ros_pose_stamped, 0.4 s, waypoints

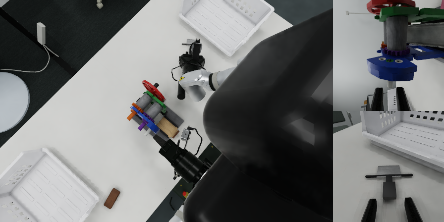R 381 -347 25, 50 -70 -50, -81 -58 1, 44. L 221 83 183, 98 1 -17, -17 0 -98, 20. Camera 170 86 932, 13 -14 -98, -75 -66 0
right_pose: {position: {x: 0.3810, y: -0.3470, z: 0.0254}, orientation: {x: 0.772, y: -0.395, z: 0.442, w: 0.230}}
right_gripper: {position: 0.0442}
left_pose: {position: {x: 0.2206, y: 0.0829, z: 0.1835}, orientation: {x: -0.542, y: 0.541, z: -0.452, w: 0.456}}
left_gripper: {position: 0.0202}

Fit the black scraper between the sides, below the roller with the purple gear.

right_pose: {position: {x: 0.3930, y: -0.3611, z: 0.0159}, orientation: {x: 0.771, y: -0.396, z: 0.443, w: 0.229}}
right_gripper: {position: 0.0393}
left_pose: {position: {x: 0.2205, y: 0.0830, z: 0.1833}, orientation: {x: -0.542, y: 0.541, z: -0.452, w: 0.457}}
left_gripper: {position: 0.0198}
